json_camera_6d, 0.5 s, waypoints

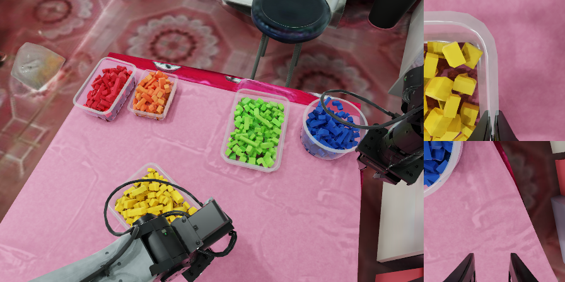R 312 54 582, 5 41 91, 76 58 -30, 28. L -41 226 624, 11 32 94, 71 64 -30, 5. Camera 702, 0 -45 -89
{"right": {"position": [0.312, 0.054, 0.582], "rotation": [0.649, -0.706, 0.283, 0.759, 0.578, -0.299], "gripper": 0.028}, "left": {"position": [-0.041, 0.226, 0.624], "rotation": [0.696, -0.701, 0.155, 0.709, 0.636, -0.304], "gripper": 0.005}}

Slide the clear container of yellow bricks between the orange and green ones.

{"right": {"position": [0.311, 0.054, 0.583], "rotation": [0.647, -0.709, 0.281, 0.761, 0.576, -0.300], "gripper": 0.028}, "left": {"position": [-0.092, 0.178, 0.652], "rotation": [0.985, -0.084, -0.153, 0.009, 0.901, -0.435], "gripper": 0.001}}
